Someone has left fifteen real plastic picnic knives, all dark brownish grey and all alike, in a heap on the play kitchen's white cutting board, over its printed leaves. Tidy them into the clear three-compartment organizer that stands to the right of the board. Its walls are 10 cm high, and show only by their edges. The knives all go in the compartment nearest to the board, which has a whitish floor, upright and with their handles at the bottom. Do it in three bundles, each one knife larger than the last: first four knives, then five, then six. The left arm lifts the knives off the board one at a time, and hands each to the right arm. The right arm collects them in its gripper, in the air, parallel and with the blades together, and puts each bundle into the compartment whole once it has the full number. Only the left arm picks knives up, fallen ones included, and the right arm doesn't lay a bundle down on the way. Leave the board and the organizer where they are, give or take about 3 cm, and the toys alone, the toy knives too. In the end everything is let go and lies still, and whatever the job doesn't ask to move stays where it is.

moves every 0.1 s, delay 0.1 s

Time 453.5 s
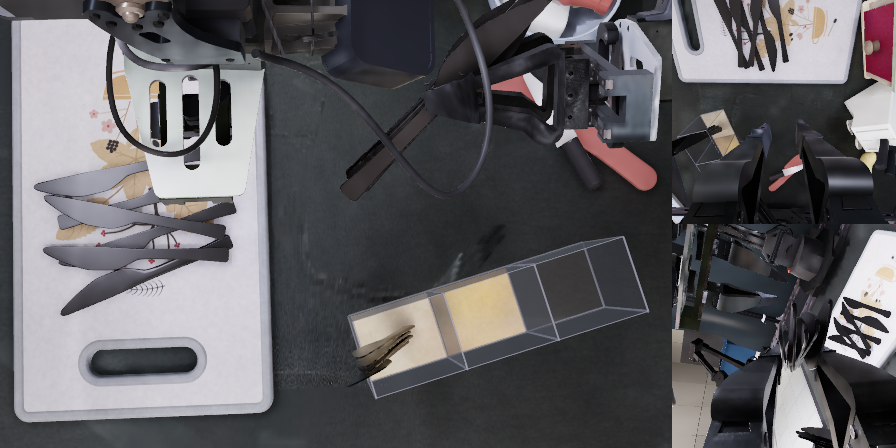C584 R518614277401517500515589543018 L484619278500600501497499600020

R507488478518489492490 L482515497500522500500
R506490478517489492490 L484516494500522500500
R505491477516488491490 L484517493500522501500
R505492477515488491490 L485518492500522501500
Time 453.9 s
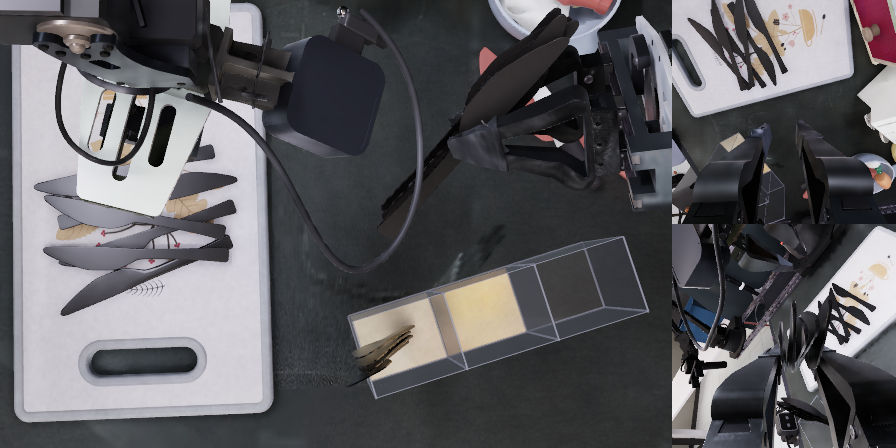C584 R521611270404528492516574565018 L479624277501600501525499597020

R505493478516489491490 L485517492500523501500
R504496478517488491490 L486517492500523501500
R503496479520487491490 L485518492500523501500
R502498480518487491490 L485518492500522501500
